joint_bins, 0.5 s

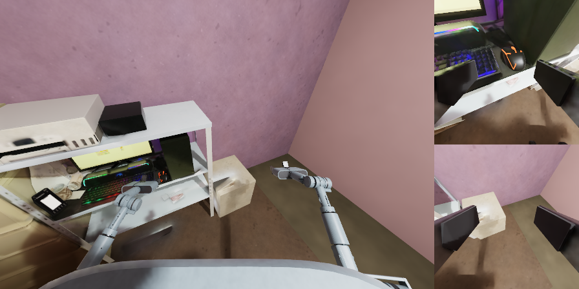R joints 115 -76 -88 -80 17 52 -8, 662 -408 155, 81 0 -59, 2 -100 2, 88. L joints -87 -88 101 -101 14 47 -18, 602 420 105, 80 2 -60, 3 -100 0, 88. Base. Camera 22 -2 846, 79 0 -61, 0 -100 0

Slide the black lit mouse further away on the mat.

128 128 128 128 128 128 128 254 128 128 128 128 128 128 128 252 142 125 122
